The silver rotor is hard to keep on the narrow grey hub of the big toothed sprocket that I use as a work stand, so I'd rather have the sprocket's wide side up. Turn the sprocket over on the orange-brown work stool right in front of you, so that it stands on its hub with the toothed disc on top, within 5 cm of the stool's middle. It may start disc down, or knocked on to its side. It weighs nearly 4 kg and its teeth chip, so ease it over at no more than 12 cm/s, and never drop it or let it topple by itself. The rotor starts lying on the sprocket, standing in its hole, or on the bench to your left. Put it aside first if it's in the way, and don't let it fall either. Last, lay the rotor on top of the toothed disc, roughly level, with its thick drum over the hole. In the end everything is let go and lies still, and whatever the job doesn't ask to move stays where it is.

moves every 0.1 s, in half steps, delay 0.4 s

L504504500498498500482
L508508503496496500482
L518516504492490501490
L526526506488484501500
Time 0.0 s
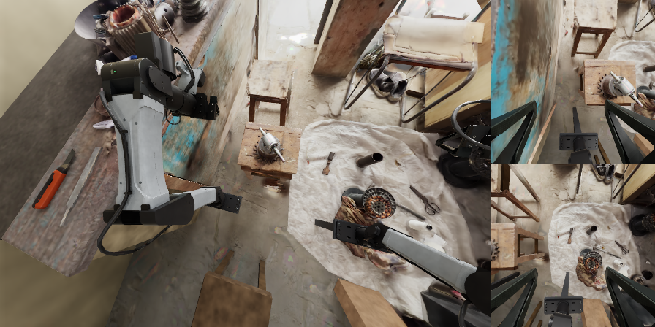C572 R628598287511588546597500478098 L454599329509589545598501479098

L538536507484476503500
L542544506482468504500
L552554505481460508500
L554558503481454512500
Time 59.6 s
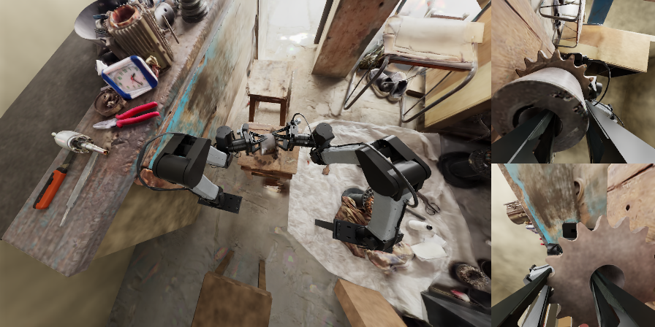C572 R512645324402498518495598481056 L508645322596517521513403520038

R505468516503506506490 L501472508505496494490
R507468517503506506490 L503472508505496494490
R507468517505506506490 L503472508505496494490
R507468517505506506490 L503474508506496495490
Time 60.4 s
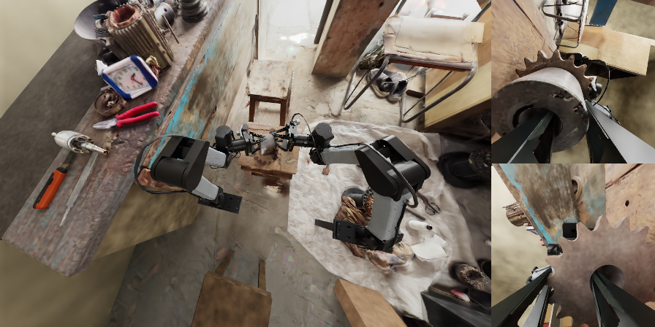C572 R511645324401499517495597476056 L507645322596518521513404525038

R505470514516508505490 L505474510514500495490
R505470514516506505490 L503476510514500495490
R505470512516506505490 L503476510514500497490
R505470512516506505490 L503476510514500497490
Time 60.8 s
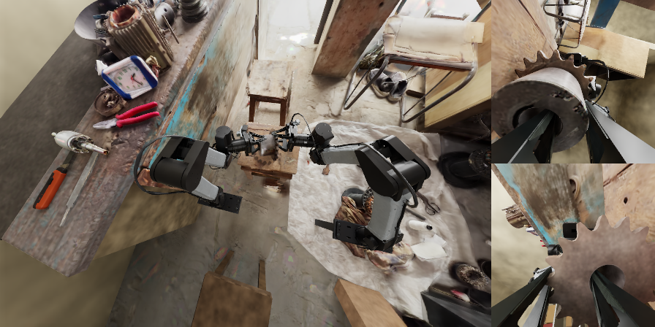C572 R511646324401499517495596473056 L507645322596518521512405527038

R505470512516506505490 L503476510514500497490
R505470512516506505490 L503476510514500497490
R505470512516506505490 L503476510514500497490
R505472512516506505490 L503476510514500497490
R505472512516506505490 L503476510514500497490
R503472510516506505490 L503476508514500497490
R503472510514506505490 L503478508514500497490
R503474510514506505490 L503478508514500495490
R503474508512506505490 L503480506512502495490
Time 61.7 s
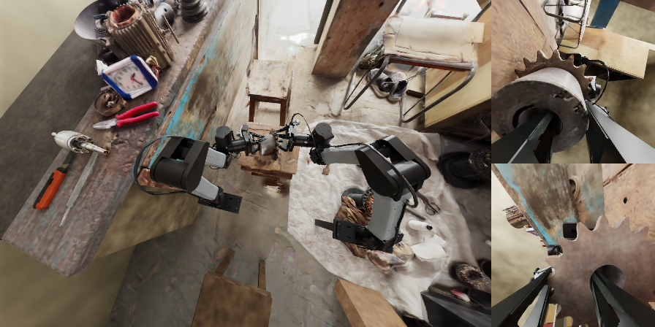C572 R511646324401499517495596473056 L507645322596518521512405527038

R503476508512506505490 L503480506512502495490
R503476506512506505490 L503480506512502495490
R503476506512504505490 L501482506512502495490
R503478506512504505490 L502482504512502495490
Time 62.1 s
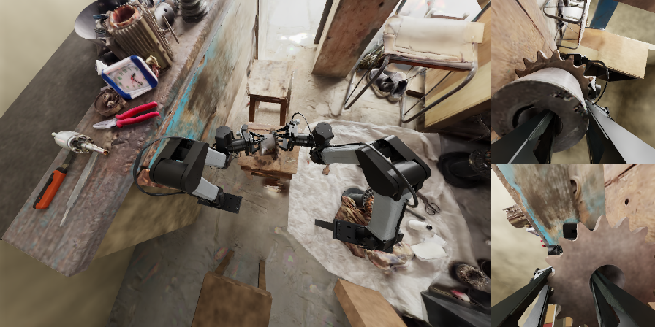C572 R511645325401499517494596474056 L507644322596518522512404527038

R504478504512504505490 L502482504512502495490
R502478504512504505490 L502482504512502497490
R502478504512504505490 L502482504512502497490
R502478504512504505490 L502482502512502497490
R502478502512502505490 L502482502512502495490
R502478500512502505490 L502482500512502495490
R502478500512502505490 L502482500512502495490
R502478500512502505490 L502482500512502495490
R502478500512502505490 L502482500512502495490
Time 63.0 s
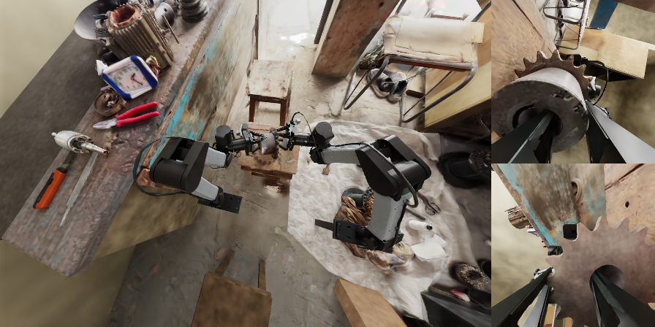C572 R512645325402499518494597475056 L507644323596518522512404526038

R502478500512502505490 L502482500512502495490
R502480500512502505490 L502482500512502495490
R502480500510502505490 L502482500512502495490
R504472500512502505490 L504476500512502495490
R508464501512502505490 L508468503514502495490
R516458503516502503490 L516462505516502495490
R522452506518502504490 L523456508518504496490
R532452507520502504490 L535454513522504496490
R540454507522502506490 L545456514524504496490
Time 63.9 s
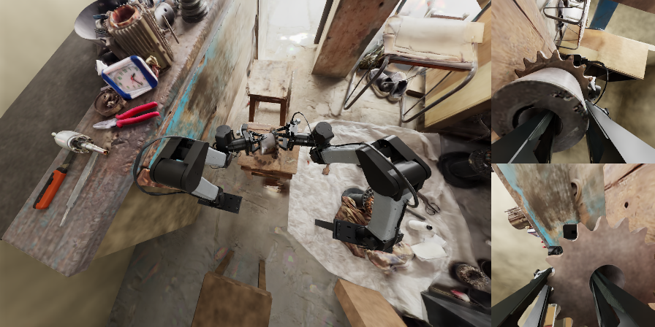C572 R512645325402499518494596474056 L507644323596518522512404527038

R546464506522500506490 L549464512522502496490
R548472506520500504490 L551474510522502498490
R548478506520500504490 L553478511522504496490
R550478506522500504490 L553478511524504496490
